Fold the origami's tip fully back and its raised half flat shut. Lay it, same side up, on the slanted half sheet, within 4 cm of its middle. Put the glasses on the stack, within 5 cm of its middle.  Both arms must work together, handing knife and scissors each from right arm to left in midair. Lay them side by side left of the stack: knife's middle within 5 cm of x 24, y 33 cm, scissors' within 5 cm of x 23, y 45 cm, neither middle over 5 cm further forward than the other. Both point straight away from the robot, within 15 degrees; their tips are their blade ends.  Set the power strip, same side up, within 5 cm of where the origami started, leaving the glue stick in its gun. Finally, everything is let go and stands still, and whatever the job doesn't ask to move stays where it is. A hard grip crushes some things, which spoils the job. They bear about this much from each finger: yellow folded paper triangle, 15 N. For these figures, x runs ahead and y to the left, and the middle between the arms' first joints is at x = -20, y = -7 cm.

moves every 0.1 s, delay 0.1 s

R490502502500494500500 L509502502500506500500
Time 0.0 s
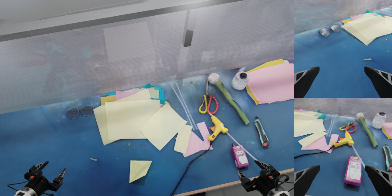C563 R600766304469558575591496541083e574745197 L398771304529560574593500463083e425744196

R481503504500489499500 L518503503500511501500
R464506507499480499500 L533506505499520501500
R451509509498472498500e539481504 L545509506498527501500e465484503
R444510511499468498500e549477511 L551511508498531502500e457480509
R441514508497465498500 L554513506498533502500
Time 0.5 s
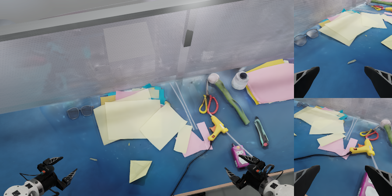C563 R577770308441561553564494577083e588740205 L419774307557563553567502426083e412739203

R440514508497465498500 L556512507499534501500
R440511511499465498500 L555511509499533501500e453483542
R440511511499465498500e547476562 L554511509499533502500e450477552
R440510511499465498500e543471574 L553512507498534503500
R443513508498465497500 L549510508498532502500
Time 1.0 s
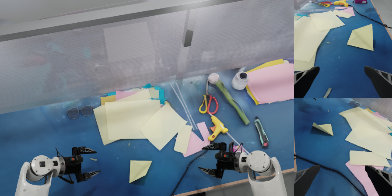C563 R549775313423563511511495599083e603735228 L446780311574565513516501401083e394733222

R443511511498465497500 L546508508499529502500
R441508515500465497500 L534506507500521501500e496497553
R439505517501465499500e467504589 L523503507500515501500e499496539
R444505515500467499500e471478588 L508503504500507501500
R451509513500469496500 L503500502
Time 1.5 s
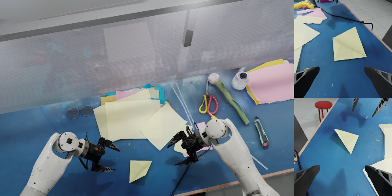C563 R518780317433565463449498586083e596735268 L462782314573567486481500402083e389731247

R464507511500477496500
R477505509500484497500e472473544 Le492486505
R492504506500493498500 Le492486505
R500502503
R502501501
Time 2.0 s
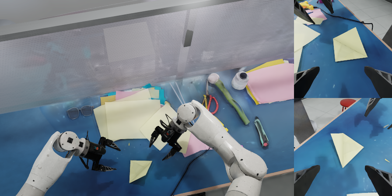C563 R507783320447567447430500571083e585725291 L462782314573567486481500402083e388728248

hold
hold
hold
hold
hold
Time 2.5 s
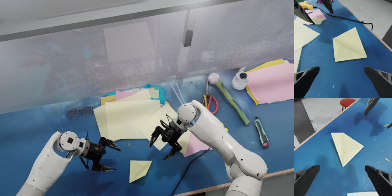C563 R507783321447567447430500571083e585725290 L462783314573567486481500402083e388728248

hold
hold
R497502494505500503488 L506506501500500501481
R495504487509500507488 L512511501500500502481
R491507472516500513467 L522520500500500502460
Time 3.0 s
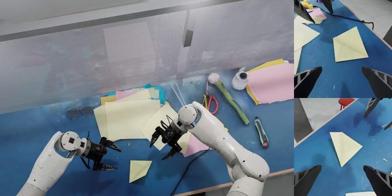C563 R505784318441568456431486571065e592726284 L465786314572568487481500402058e390731250

R487510463522501518472e543501455 L529526500501500503460e512515510
R485510457519500516467e535501457 L529526498500500502460e511514510
R483510457515499513479 L524523499500501502469
R479507467508499508490 L516519499500500501482
R480506475 L511514499
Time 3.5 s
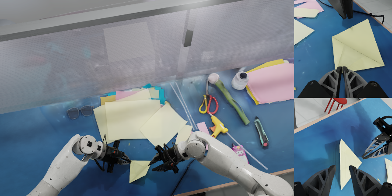C563 R498789303426563475439453564026e603727270 L477797314570570487481501402000e394737253

R480504483 L504509499
R481504484 L502504498
R489503490
R496501495
hold
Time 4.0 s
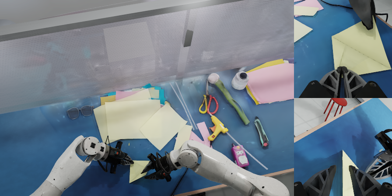C563 R491790297426563475439453564026e602730269 L478799314570570487481501402000e396738253

hold
L500502499
L500502499
L500502499
L500502500
L500502500
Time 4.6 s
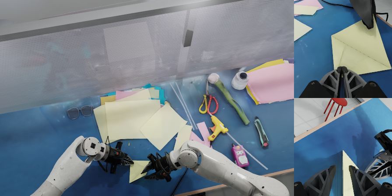C563 R491790297426563475439453563026e601730269 L478800313570571487481500402000e396738253

L500502500
L500502500
L500502500
L500503500
L500503500
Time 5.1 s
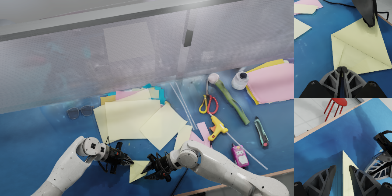C563 R491790297426563475439453563026e601730269 L478801313570570487481500402000e396739253

L500503499
L500500500
hold
L500499500
L500498500
hold
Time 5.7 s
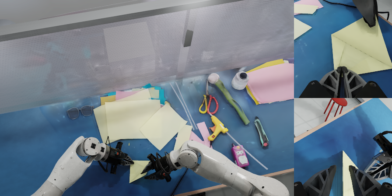C563 R491790297426563475439453563026e601730269 L478801313570570487481500402000e396739253

hold
hold
R500500500500500500482 L499499500
R500500500500500500482 L499500500
R495500504500500500492
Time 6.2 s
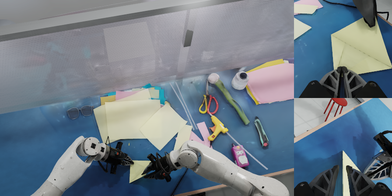C563 R491790297426563475439453563006e600731270 L478800313570571487481500402000e396739253

R490499509
R489501513
R489503515
R489506514
R490508513
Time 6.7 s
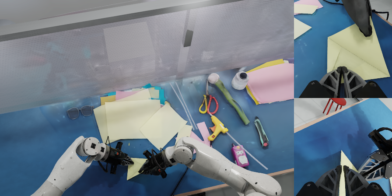C563 R485792303426562475439453564006e595734274 L478800313570571487481500402000e396739253

R491512511
R492513511
R494514509
R495514508
R498509504
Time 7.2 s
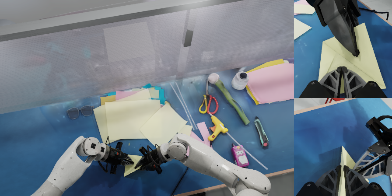C563 R481798307426562475439453563006e590736277 L478800313570571487481500402000e396739253

R500503501
R502500499496500497500
R504499498493500494500
R506496499489500489514
R508495498485500484514e484498516 Le497496502
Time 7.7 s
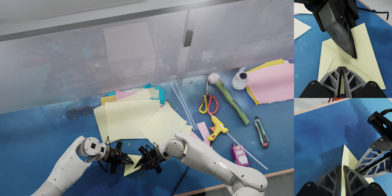C563 R483798305435568465433471569015e585736281 L478800313570570487481500402000e396738253

R508493499484500483518e480497518 Le497496502
R507492500483501484511
R506495502488500488510
R505497502492500492505
R503499501496500495500
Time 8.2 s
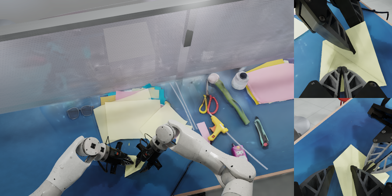C563 R486795304450570449430502572033e579734288 L478800313570571487481500402000e395738253

R501500502e500493505
R504504497e506493502
R509507494
R509509493
R506511495
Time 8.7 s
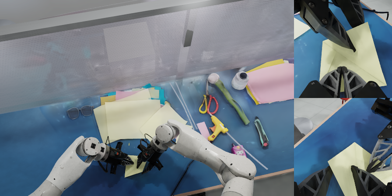C563 R488797303451571449430503572034e579733289 L478800313570571487481500402000e395738254

R503507497
R503505498e503496501
R503504499e503496502
R504504499
R504504499
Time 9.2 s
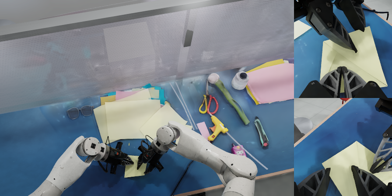C563 R488798302450570449430503572034e580732289 L478800313570571487481500402000e395738254

R504504499
R504504499
R504504499
R504504499
R504505499
R504505499
R504506499
R504506499
R504506499e502493504
R500500500500500500500
R500500500
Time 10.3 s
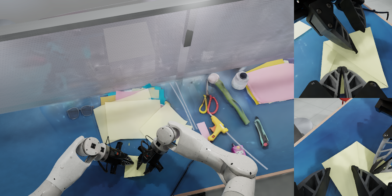C563 R487798302450570449430502572035e580731290 L478800313570571487481500402000e395738254

hold
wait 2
L495497506
L491494511
L487497516
L485501518
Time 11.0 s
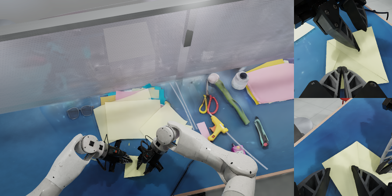C563 R487798302450570449430502572035e580731290 L475799317570571487481500402000e395737255

L491502511
L497501504
hold
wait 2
L501501500
hold
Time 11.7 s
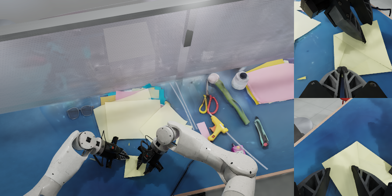C563 R487798302450570449430502572035e580731290 L472800320570571487481500402000e396737257

hold
hold
L500507500
L500509500
L500506499
L499504498
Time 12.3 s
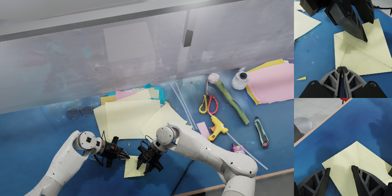C563 R487798302450570449430502572035e580730290 L473801320570570487481501402000e396738257

L499503498
L499503498
L499503498
L499503498
L499503498
L499503498
L499503498
L499502498
L499502498
L499503498
L499503498
L499502498
L499502498
L499502498
L499502498
L499502498
R499498500503501503500 L499502498
R499496500506501506500 L499502498
R497490500512502512493 L499502498
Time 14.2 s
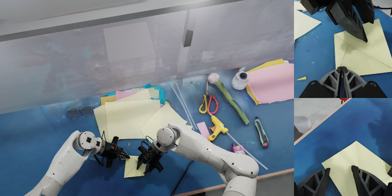C563 R487798303445571455432493573033e585730286 L473801320570570487481501402000e396738257

R494485501516502516494 L499502498
R494483498517502517493 L499502498
R494482498517502517495 L499502498
R496486497513501513495 L499502498
R496489498509501509500 L499502498
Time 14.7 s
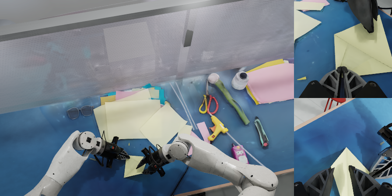C563 R485792303427564477441456568023e596730278 L473801320570570487481501402000e396738257

R497493499504501505500 L499502498
R499496500 L499502498
R499496501 L499502498
R499496501 L499502498
R499497501 L499502498
R499497502 L499502498
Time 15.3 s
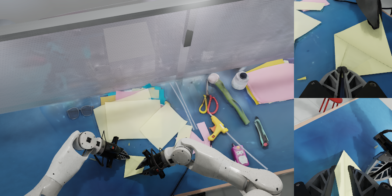C563 R485791302425562479442454567022e598729276 L473801320570570487481501402000e396738257

R499498501 L499501498
L499501498
L499502499
L500501499
R500499500500500500485
R500499500500500500485
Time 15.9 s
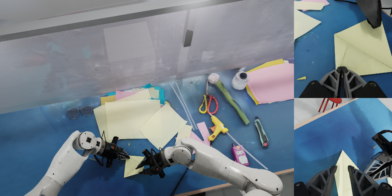C563 R485790303425562479443453567014e598729276 L473801320570570487481501402000e396738257

R500500500500500500494
hold
hold
hold
R496499505
R492498510500499500500
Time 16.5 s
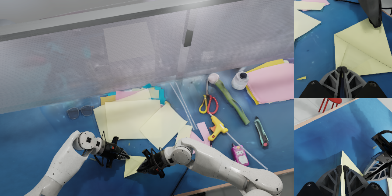C563 R484790303425562478442454567005e597730276 L473801320570570487481501402000e396738257

R488500514
R488503515
R489506514
R489508513 L500500499
R490510512
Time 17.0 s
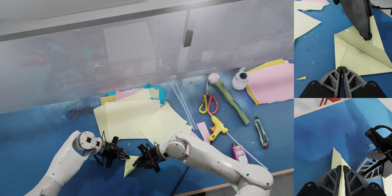C563 R478793310424562478442453567005e590732281 L473801320570570487482501402000e396738257

R491512511
R493514509
R494515506
R497510503
R499504499 L500499499
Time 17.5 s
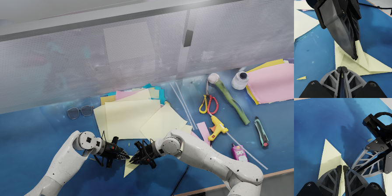C563 R475798314425562478442453567005e585734283 L473801320570570487482501402000e396738257

hold
hold
hold
L500500500
R501500498497499497505
R503499498494499494505
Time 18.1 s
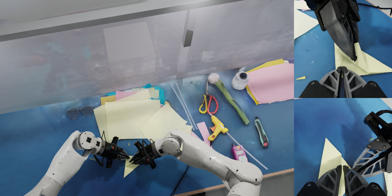C563 R475798313426563476441456567007e583734285 L473801320570570487481500402000e396738257

R506496499488500489512 L500501500
R508495498484500485510
R508494499483500484515
R508494499483500484511
R506495500488500488510
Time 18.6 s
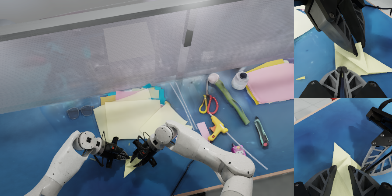C563 R479796310444570456434493575028e577731291 L473801320570570487481500402000e396738257

R504496501492500492506
R503499501496500496500
R500500502
R504503497
R507506493
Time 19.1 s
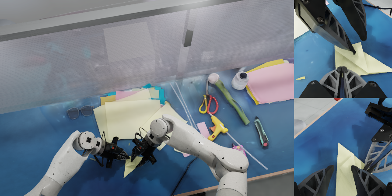C563 R480795310448570451433503575034e573730294 L473801320570570487481500402000e396738257

R507510493
R505511494
R503506497
R502502499
hold
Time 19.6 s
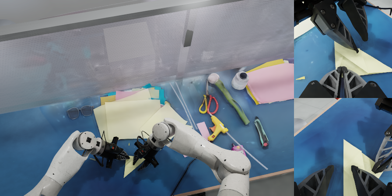C563 R483799308449570451433503575034e575731293 L473801320570570487481500402000e396738257

hold
hold
R500501501
hold
R500502500
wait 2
R500502500
R500502500e500495504
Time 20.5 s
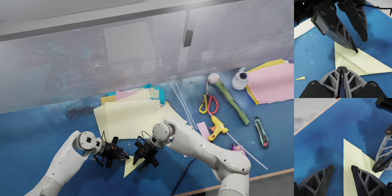C563 R483799308449570451434503575034e575731293 L473801320570570487481500402000e396738257

Re500494504
R501501502
R500501501
R500501500
R500502500
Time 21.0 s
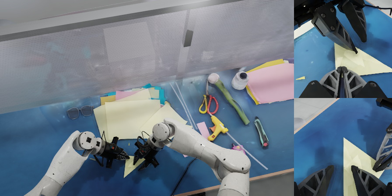C563 R483800308449571451433503575034e575730293 L473801320570570487481500402000e396738257

R500502500
R500502499
R500503499
R500503499
R500500500
hold
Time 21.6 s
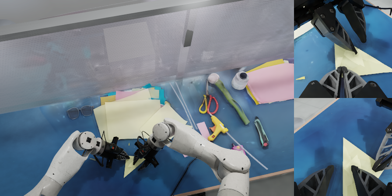C563 R483800308448570451433503575034e575730293 L473801320570570487481500402000e395737257

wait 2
R500494501500502501500 L497491501
R499487502500503501500 L494482501
R497489506499509503514 L488464506500497500514
R494494510499514505514 L483452509500494500506
R497500509498516504518 L472460519499482502507
R496500508498515504512 L464474526497472504500
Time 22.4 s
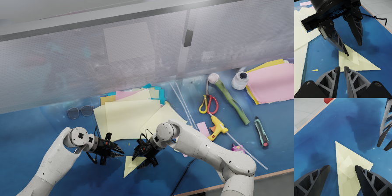C563 R481797312437567461449501586053e580731290 L464785324570572496496498400007e390730254

R496502507498515505516 L462488525496469505513
R495503507498515505511 L465493526496468505510
R498507504498510503508 L466496524495468504514
R499510502499505502500 L465494525495468504510
R499507501 L465494525495468505514
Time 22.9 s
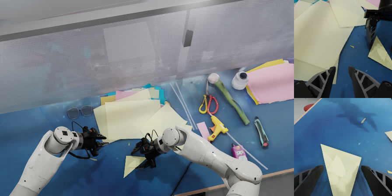C563 R479800315426562474467501594071e584734285 L443782338554579528555491417028e385724246

R500502500 L467494526496468504510
L467494525496468504514
L466494525496468504510
L465492527496468505514
L458495527494464506510e494480526
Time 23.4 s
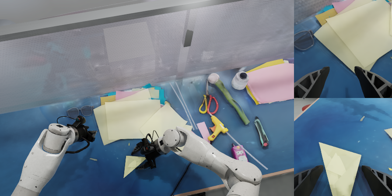C563 R479800315426562474468501595071e584735284 L425781352524586546593492465054e387726250

L452497530493460506514e504496531
L447498532492458507510e514510537
L446505534493463506510e518514539
L446512535494469505506e520512540
L464513525498485502500
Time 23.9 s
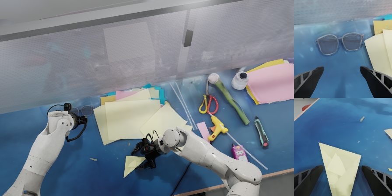C563 R479800315426562474468501595071e584735284 L403784366493590542599500517070e389725261

L480512515500496499500
L492506507
L499499502e497494503
L502497502e497493501
L501496502
